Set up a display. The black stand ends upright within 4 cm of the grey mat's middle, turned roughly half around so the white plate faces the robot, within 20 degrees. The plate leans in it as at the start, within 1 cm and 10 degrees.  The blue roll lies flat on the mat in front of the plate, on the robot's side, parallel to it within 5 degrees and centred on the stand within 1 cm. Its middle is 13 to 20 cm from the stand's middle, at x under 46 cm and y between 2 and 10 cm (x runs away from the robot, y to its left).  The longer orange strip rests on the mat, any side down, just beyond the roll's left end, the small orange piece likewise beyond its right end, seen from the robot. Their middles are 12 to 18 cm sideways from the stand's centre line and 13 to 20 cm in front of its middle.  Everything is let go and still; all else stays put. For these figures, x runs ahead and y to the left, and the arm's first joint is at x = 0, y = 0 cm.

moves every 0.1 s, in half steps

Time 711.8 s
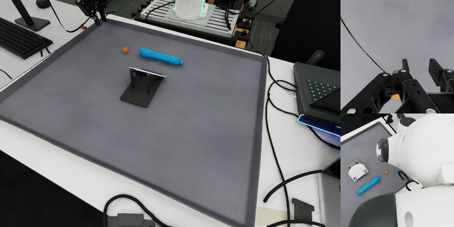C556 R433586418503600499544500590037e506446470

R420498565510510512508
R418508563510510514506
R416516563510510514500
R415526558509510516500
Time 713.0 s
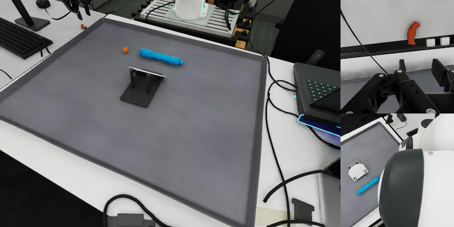C556 R407593442491599507552499585044e494450469

R456522521505506509500
R460518518505504509500
R463516514505504509500
R463514512505504509500
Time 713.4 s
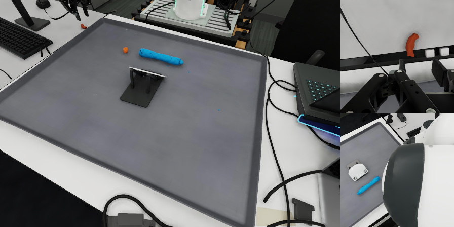C556 R403595445489599508553499585044e492452468

R465514512505504509500
R467514513503504509500
R467514513503504509500
R472512511503504507500
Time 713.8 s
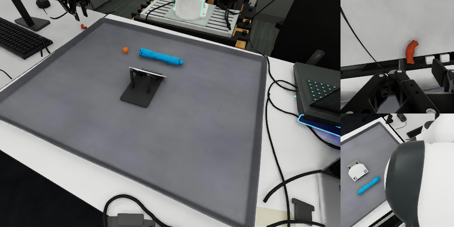C556 R401596446488599508554500584044e490453468

R475510506503502507500
R477508502503502507500
R480506501503502507500
R482506501503502505500
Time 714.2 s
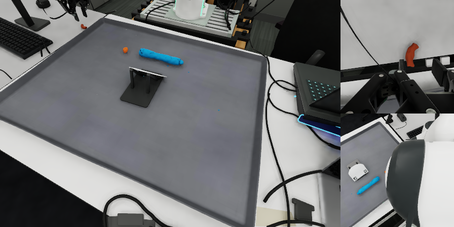C556 R400597447487599509554500584044e489453468

R484504501503502505500
R486506502
R490504500
R496502499
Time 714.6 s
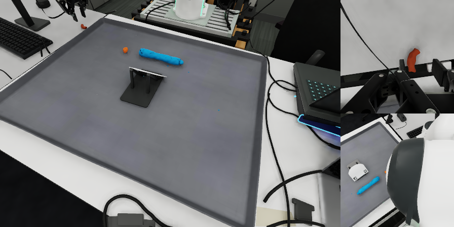C556 R398597447486599510555500583044e488454467

hold
R503498496
R503498496
hold
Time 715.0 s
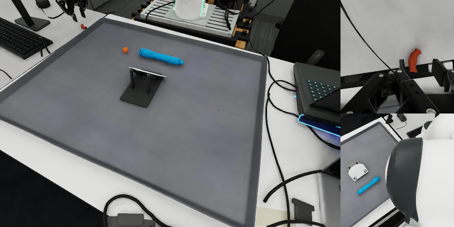C556 R398598447486598510555500583044e488454466

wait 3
R500516502
R496534501500498500500
R495544503
R493548505
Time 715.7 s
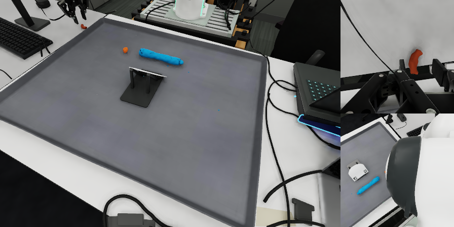C556 R398601447485598510555499584044e486456465

R491544505
R489538504
R489528504
R489520504
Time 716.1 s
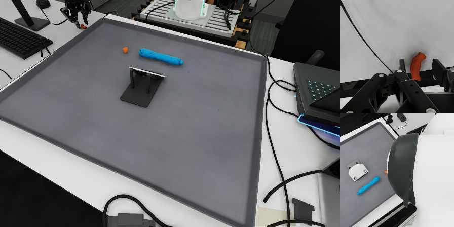C556 R398606447485598511554499584044e483458464

R491514503
R491510503
R493508503
R495506503
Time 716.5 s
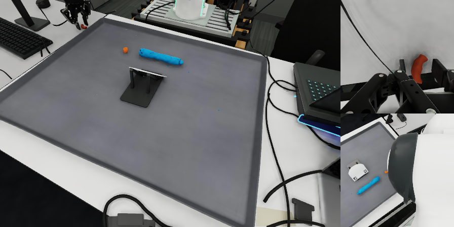C556 R397607447485598511554499584044e482459463

R495506503498500500460
R496506501498500500460
R496506501498500500460
R496504501498500500470
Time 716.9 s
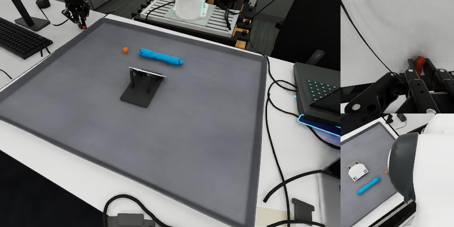C556 R397607448485598511555499584017e482459463

R498504498498498500479
R501502496498498500486
R501502496498498500486
R502500498500498500488
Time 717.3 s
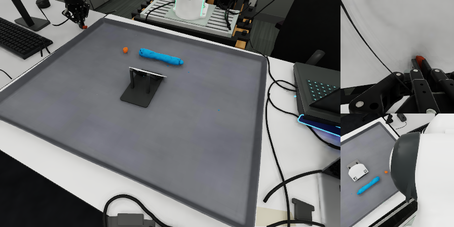C556 R397608448485598510555500584010e481460464

R504486499500498500490
R507470497500498500490
R509448493500498500490
R514428492
